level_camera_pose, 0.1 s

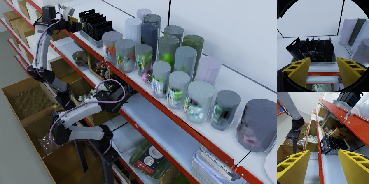R -183 876 974, -35 27 90, 75 -50 44, 67. L -350 617 1307, 75 21 63, 64 2 -77, 67. Camera 1118, 0 67 75, 100 0 0
R454719494465527590575450544067 L412654577575521563564502423067

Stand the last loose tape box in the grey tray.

R454719494465527590575450544068 L413657577575525561563500422068
